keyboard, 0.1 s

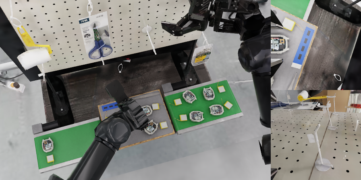R 72 604 518, -94 14 32, 30 -13 95, 107. L -49 1040 373, -25 91 34, 81 0 59, 57. Camera 1198, 0 91 42, 100 0 0

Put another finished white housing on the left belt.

-
